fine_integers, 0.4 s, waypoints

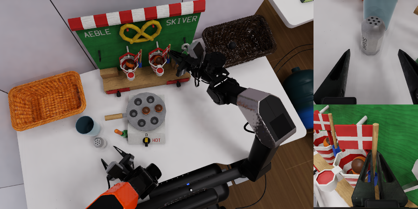R 505 -149 192, 82 57 -4, 56 -82 -9, 5. L 235 195 60, 85 46 -25, 48 -87 4, 63. Camera 158 28 845, 26 -9 -96, -33 -95 0
50482,-14867,19153,-19130,-4998,-17827,489,23455,19469,5994,-22076,-6021,-17221,6300

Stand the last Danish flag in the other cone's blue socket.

50507,-14846,18757,-19256,-4969,-17684,0,23460,19465,5999,-22073,-6029,-17221,6328
